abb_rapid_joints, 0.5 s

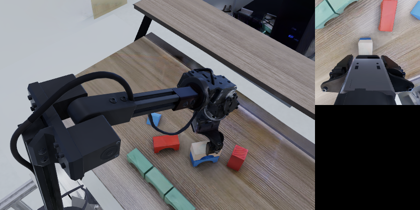R joints -9 13 15 0 63 -155, 320 -44 91, 0 0 -100, 55 84 0, 55. Camera 38 -180 589, 43 43 -79, 71 -70 0
MoveAbsJ [-9.1,12.7,15.1,0.1,63.3,-155.4], vmax, fine, tool0;
g_MoveTo 55.4;

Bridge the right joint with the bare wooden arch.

MoveAbsJ [-9.8,13.4,15.1,-0.1,63.1,-156.0], vmax, fine, tool0;
g_MoveTo 55.9;
